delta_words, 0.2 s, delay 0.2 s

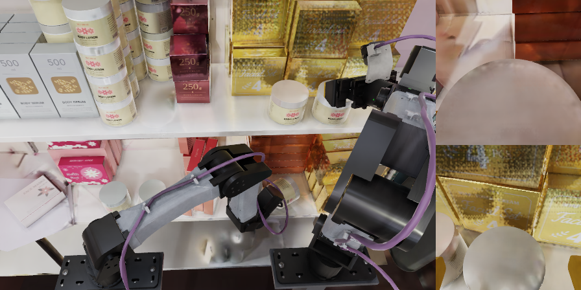R 304 447 593, -24 38 89, 97 0 25, 92. L 105 903 602, -1 48 87, 100 2 1, 92. Camera 567, 0 75 67, 100 0 0

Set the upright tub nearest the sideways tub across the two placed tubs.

R open 1 L right 4 up 29 away 2 tipaway 2 ccw 2 tipright 1 close 19
